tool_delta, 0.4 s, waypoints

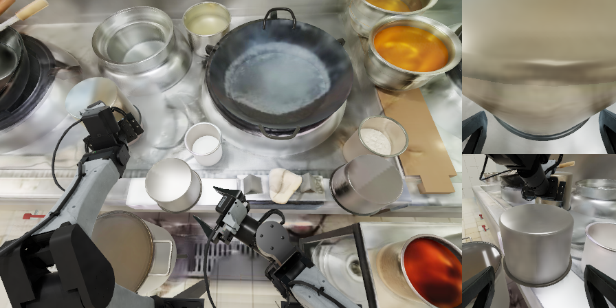R -82 532 112, -83 10 54, 54 0 84, 81. L -391 566 356, -48 57 67, 81 -1 58, 98. Camera 709, -4 91 42, 100 5 0

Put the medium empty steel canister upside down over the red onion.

R499500500501500500499 L502498499502499499500
